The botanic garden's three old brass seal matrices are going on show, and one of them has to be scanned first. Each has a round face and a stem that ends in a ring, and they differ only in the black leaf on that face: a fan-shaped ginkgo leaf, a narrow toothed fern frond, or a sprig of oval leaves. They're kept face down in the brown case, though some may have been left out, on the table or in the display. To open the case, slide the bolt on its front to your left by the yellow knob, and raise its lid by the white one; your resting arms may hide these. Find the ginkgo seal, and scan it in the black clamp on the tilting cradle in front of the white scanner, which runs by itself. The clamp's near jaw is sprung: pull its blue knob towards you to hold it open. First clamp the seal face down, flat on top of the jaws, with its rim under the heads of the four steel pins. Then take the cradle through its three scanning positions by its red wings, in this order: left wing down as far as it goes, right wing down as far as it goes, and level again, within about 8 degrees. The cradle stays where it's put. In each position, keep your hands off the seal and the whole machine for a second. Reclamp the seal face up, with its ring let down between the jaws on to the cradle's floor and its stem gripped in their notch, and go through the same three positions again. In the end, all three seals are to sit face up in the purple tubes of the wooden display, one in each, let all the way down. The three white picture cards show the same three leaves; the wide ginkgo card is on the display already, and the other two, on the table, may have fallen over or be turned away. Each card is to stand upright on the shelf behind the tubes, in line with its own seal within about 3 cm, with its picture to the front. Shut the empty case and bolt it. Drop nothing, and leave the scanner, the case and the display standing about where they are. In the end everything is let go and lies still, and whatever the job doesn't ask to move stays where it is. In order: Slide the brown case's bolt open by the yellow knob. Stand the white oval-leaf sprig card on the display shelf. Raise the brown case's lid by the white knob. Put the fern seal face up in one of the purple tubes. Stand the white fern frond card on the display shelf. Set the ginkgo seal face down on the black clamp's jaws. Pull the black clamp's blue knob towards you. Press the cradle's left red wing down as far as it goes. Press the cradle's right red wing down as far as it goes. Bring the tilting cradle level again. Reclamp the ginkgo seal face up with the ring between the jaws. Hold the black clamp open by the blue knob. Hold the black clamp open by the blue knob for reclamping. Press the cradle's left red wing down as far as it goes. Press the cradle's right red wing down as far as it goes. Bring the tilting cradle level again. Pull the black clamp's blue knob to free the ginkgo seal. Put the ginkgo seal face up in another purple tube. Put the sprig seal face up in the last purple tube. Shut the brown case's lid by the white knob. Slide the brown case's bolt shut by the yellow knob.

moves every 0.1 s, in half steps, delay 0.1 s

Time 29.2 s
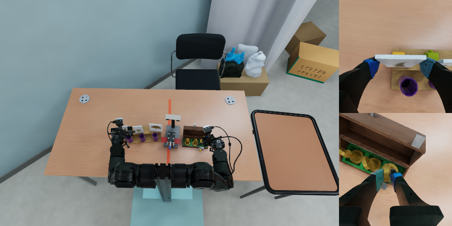C560 R554801371480582554594501534008e562748292 L420797391493571570600501509064e429754302

hold
hold
hold
R497484500505500506492 L501498502500500500517
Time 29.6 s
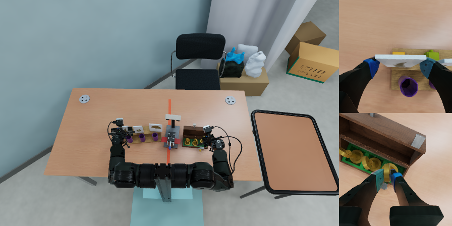C560 R554801371480582554594501534008e562748291 L420797391493571570600500509064e429754302

R493470501509500514492 L500498500500500500517
R491456502514500520492 L500498500500500500514
R488450502516500523492
R490446500515500524492 L500486490
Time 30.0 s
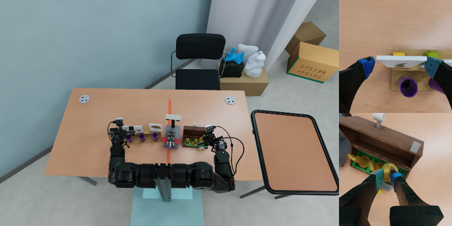C560 R552794372472575559594509532008e563747289 L420797391494571571600500509080e429754302

R487444500516498526492 L501470479
R487442500519498526492 L509452464498500494484
R487444500517500527492 L514440455497500490484
R487446500516500526492e514484483 L531446469495500478491
